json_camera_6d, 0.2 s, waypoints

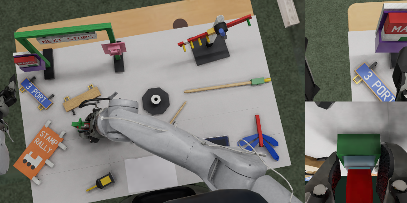R -200 79 1171, -50 12 86, -5 98 -17, 35. L -417 -59 1028, -10 -80 59, 99 -12 0, 74. Camera 1186, 0 -17 -99
{"right": {"position": [-0.200, 0.079, 1.171], "rotation": [0.866, 0.124, 0.485, -0.046, 0.984, -0.169], "gripper": 0.035}, "left": {"position": [-0.417, -0.059, 1.028], "rotation": [-0.070, -0.586, -0.807, 0.993, -0.121, 0.002], "gripper": 0.074}}

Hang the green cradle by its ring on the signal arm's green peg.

{"right": {"position": [-0.200, 0.076, 1.153], "rotation": [0.863, 0.128, 0.489, -0.048, 0.984, -0.171], "gripper": 0.013}, "left": {"position": [-0.417, -0.059, 1.028], "rotation": [-0.069, -0.586, -0.808, 0.993, -0.122, 0.003], "gripper": 0.074}}
